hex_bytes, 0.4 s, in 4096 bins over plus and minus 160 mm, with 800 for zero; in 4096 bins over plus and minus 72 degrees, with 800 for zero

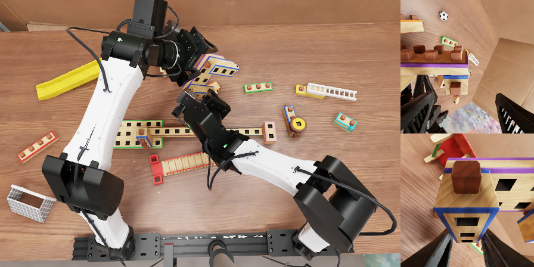R 17 724 371, -5 42 90, 54 -75 38, 31. L 7 587 399, 71 64 29, 53 -76 36, 75. Camera 872, -1 94 34, 100 1 0

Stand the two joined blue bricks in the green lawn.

800800800800800800FFF7F68028F57F47FA7FC2B3
